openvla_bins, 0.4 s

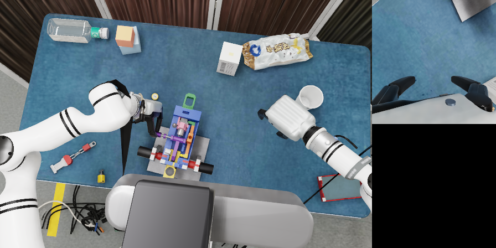R 234 3 945, -18 25 95, -71 -70 5, 53, tips -9 63 131, -9 136 137, -15 88 81, -33 87 76, -52 92 73. L -86 31 977, 18 86 48, 15 -51 85, 13, tips -7 80 135, -5 118 142, 6 89 89, 23 90 84, 42 97 82. Camera 1105, 0 -21 -98

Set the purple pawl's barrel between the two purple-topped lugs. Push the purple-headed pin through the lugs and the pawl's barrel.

165 132 127 131 135 147 175 128 126 128 128 130 128 128 128 128 128 128 128 128 128 128 131 129 128 128 128 128 7 128 128 128 128 128 128 128 128 128 128 128 128 128 128 128
